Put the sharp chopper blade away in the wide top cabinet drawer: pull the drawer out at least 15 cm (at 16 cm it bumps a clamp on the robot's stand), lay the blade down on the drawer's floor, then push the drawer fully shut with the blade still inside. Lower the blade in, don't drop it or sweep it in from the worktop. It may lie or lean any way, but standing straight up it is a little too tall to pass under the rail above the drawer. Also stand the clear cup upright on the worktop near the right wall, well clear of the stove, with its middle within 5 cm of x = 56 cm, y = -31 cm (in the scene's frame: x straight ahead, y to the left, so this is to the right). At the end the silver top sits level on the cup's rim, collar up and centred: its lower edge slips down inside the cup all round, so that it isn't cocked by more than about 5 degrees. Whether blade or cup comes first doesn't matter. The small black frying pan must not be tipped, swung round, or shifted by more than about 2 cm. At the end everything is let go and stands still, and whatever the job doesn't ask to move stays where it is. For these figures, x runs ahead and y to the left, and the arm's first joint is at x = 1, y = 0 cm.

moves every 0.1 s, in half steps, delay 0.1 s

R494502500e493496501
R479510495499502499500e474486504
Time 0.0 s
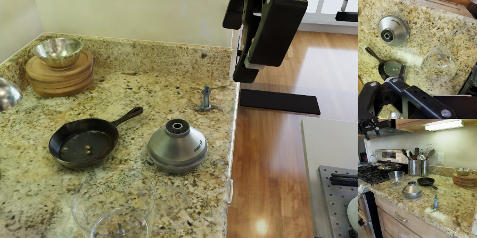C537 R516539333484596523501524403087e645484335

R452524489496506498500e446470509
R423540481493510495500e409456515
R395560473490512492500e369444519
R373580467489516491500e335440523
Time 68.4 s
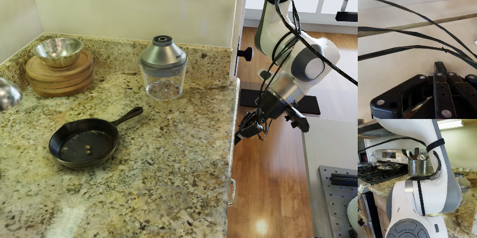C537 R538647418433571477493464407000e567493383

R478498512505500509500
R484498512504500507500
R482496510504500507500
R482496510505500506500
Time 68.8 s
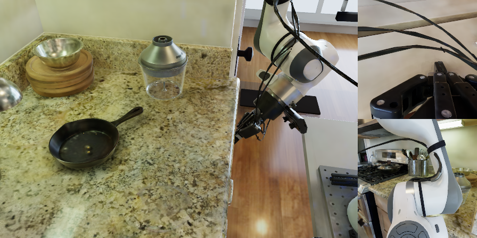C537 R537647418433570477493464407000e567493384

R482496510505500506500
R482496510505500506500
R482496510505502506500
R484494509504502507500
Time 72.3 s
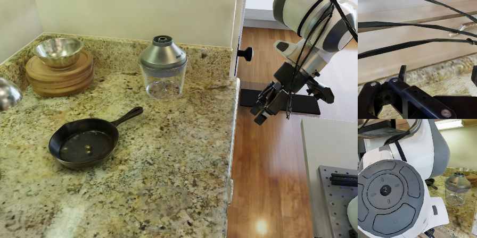C537 R549628417440577477489464407087e592477368

R500504503
R500504503
R500504503
R500504503
R500504503
R500504503
R500504503
R500504503
R500504503
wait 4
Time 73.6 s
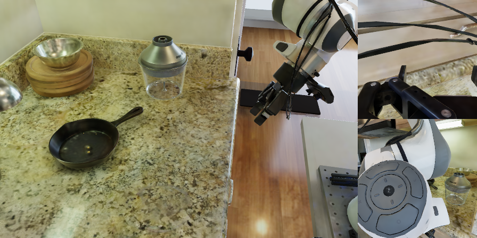C537 R549628418441577477489464407087e591478369

hold
hold
hold
hold
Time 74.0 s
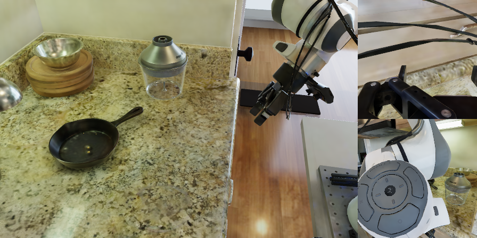C537 R549628418441577477489464407087e591478369

done
